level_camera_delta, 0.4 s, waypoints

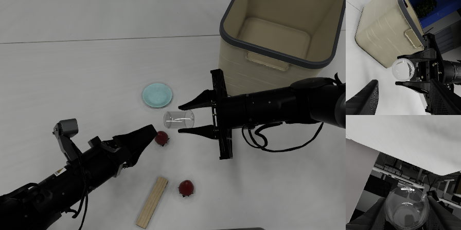R 25 508 298, -90 43 9, 8 36 -93, 38. L -55 485 252, 73 14 67, 44 -85 -30, 55. Camera 689, 0 86 52, 100 0 0

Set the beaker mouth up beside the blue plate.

R501499494500499501495 L498504497499500501501
